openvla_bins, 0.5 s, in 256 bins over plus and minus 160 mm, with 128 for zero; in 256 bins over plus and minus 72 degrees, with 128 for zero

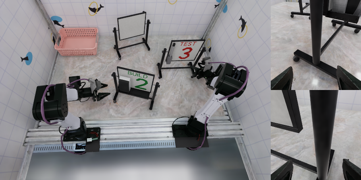R 400 -161 1008, -45 -62 65, 89 -36 27, 66. L -170 -2 908, 91 -14 39, 32 83 -45, 57. Camera 881, 2 -48 -88

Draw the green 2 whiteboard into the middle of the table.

106 158 117 131 127 125 160 160 119 134 127 128 128 130
